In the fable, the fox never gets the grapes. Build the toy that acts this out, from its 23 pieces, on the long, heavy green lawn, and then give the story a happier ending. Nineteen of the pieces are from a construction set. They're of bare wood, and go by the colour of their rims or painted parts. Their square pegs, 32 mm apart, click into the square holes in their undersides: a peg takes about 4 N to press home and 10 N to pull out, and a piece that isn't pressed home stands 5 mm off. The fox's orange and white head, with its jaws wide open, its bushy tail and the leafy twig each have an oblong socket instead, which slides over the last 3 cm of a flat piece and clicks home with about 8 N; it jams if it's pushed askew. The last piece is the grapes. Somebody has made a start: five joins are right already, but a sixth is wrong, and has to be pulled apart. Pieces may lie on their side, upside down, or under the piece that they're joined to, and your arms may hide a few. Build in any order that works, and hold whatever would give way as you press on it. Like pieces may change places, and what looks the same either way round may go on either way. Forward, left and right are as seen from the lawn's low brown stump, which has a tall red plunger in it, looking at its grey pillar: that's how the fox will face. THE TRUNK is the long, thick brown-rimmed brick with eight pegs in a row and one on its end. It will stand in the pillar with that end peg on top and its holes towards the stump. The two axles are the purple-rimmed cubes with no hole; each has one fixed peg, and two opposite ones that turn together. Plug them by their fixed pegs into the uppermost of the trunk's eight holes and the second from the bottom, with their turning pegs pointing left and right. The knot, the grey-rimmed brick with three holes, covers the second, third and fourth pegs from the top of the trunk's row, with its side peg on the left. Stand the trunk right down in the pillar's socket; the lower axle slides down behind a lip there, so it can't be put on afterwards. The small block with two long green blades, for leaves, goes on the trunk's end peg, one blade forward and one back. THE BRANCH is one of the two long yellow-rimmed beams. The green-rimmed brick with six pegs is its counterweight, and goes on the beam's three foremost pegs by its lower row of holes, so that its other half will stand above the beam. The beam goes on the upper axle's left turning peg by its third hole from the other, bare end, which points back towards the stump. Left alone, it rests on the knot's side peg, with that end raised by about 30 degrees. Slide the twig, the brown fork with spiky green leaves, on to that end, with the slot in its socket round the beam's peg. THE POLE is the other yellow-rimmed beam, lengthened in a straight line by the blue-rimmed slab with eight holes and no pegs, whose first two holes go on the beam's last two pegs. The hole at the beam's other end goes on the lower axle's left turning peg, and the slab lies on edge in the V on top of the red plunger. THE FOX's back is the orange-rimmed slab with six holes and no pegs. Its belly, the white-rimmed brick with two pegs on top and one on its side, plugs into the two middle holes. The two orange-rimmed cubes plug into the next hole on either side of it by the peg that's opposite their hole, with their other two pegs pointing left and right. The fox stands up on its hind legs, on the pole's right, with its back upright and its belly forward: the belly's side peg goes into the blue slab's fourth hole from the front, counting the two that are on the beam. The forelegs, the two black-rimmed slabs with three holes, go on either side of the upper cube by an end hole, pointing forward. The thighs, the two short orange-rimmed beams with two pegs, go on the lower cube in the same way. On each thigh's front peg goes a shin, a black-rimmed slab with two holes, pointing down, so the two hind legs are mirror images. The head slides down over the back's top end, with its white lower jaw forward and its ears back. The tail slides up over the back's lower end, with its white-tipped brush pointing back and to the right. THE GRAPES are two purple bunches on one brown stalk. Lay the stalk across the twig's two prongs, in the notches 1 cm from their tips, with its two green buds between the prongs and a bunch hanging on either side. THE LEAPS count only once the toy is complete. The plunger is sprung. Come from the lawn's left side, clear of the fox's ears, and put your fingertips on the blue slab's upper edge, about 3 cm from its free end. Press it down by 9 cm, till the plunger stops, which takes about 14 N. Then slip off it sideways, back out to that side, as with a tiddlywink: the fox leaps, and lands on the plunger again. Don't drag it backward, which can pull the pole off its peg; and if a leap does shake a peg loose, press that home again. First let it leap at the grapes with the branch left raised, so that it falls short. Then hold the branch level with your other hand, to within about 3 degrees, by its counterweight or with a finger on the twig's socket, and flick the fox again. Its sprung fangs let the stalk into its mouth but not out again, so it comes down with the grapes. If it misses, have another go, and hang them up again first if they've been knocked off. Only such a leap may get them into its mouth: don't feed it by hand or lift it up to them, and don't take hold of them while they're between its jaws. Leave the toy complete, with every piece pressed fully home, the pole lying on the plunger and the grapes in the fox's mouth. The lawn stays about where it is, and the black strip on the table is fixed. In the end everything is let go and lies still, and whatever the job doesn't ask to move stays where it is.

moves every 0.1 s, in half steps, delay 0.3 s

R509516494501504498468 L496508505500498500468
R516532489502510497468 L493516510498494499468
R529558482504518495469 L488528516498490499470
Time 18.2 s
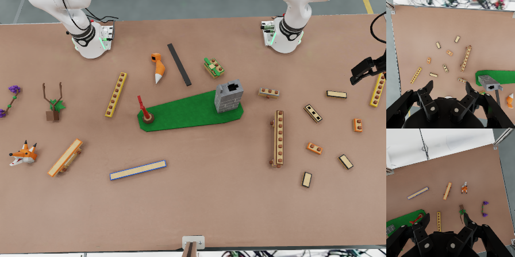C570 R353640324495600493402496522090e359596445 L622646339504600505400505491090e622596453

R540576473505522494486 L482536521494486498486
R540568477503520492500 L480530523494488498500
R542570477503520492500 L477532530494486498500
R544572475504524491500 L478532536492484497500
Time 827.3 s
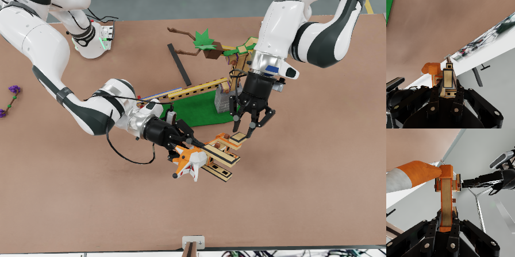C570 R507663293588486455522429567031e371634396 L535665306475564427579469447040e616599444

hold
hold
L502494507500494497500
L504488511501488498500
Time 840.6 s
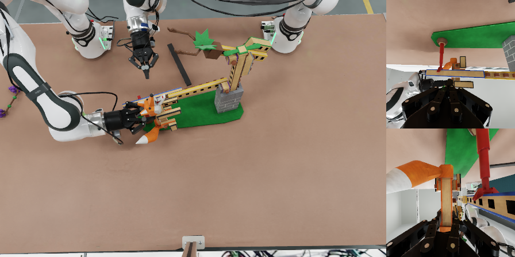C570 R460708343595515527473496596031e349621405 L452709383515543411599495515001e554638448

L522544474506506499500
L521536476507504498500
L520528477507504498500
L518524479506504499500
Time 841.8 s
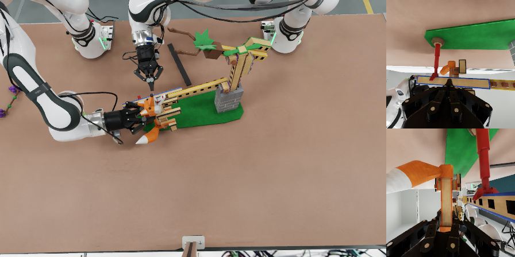C570 R460708343595515527473496596031e349621405 L455717373516543411599496515001e555639444

L514518495505504496500
L515518494505504496500
L515518494505504496500
L515518494505504496500
L515518494505504496500
L516518495507504498500
L514516495506504499500
L511508496
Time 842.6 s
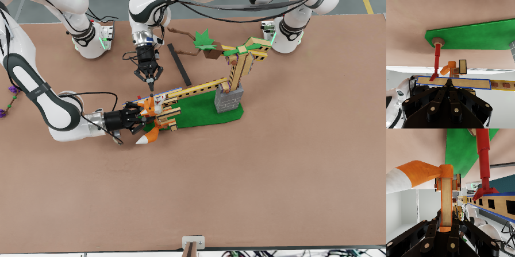C570 R460708343595515527473496596031e349621405 L455717373515543411599495515001e555639444

L508500499
L506496502
L506496505
L508496503
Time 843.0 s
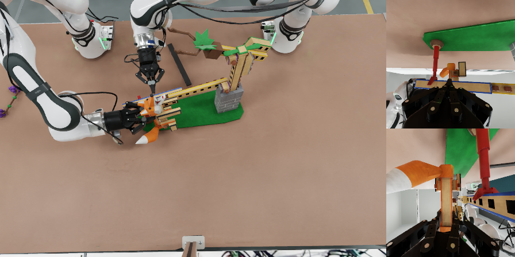C570 R460708343595515527473496596031e349621406 L456720372515544412599494514001e555639443

L508496503
L507498500
L507498500
L506500499
L504500501
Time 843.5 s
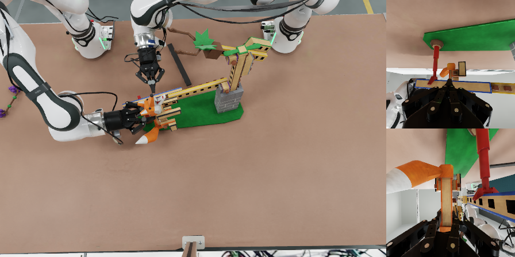C570 R460708343595515527473496596031e349621406 L456720373514544412599494513001e555638443

L504500501
L504500501
L506500502
L506500502
L506500502
L504498501
L504498501
L504500501
L503500502
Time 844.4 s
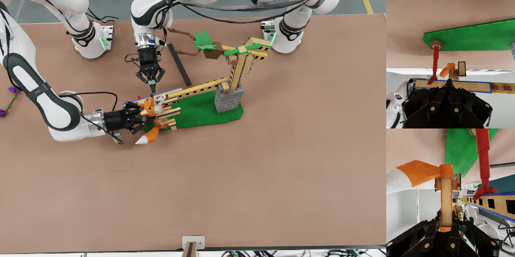C570 R460708343595515527473496596031e349621406 L456720372514545412599494513001e556638443

L503502502
hold
L504500495
L506500489500502500500
L506500489
L506500485
L505498484
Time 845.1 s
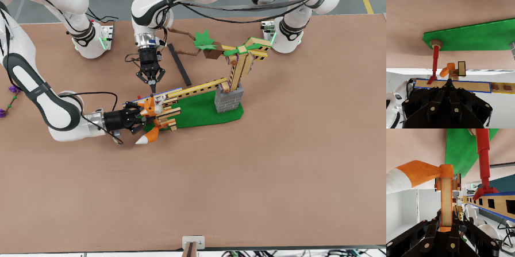C570 R460708343595515527473496596031e349621406 L457719372514545412599494513001e556637443

L505498484498502499500
L504498485
L504498485497504498500
L503498490
